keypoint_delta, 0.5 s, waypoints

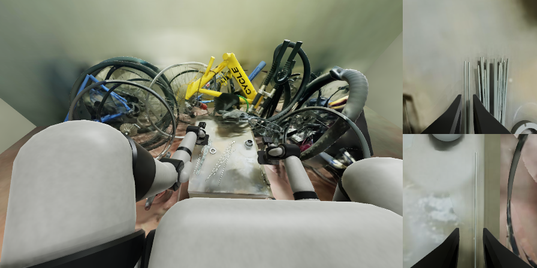R 344 628 399, 0 91 42, 100 2 -6, 24. L 19 654 554, 28 85 46, 95 -17 -27, 11. Base. Camera 935, 0 72 69, 100 0 0

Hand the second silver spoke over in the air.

R502497501502501500511499500 L489486505527488494529496493 B500500500
